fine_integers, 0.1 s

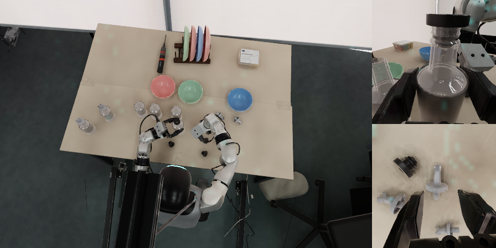R 355 -85 50, 3 8 -100, 75 66 8, 42. L 332 42 144, 51 -86 5, -86 -51 2, 53. Camera -32 -43 1367, 29 4 -96, 15 -99 0
35507,-8491,5019,-12888,-28563,-1381,4173,33173,4161,14434,15555,-8650,16127,5306

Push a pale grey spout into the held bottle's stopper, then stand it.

35568,-8792,3820,-13318,-28525,-371,4210,33180,4163,14409,15571,-8628,16108,4244
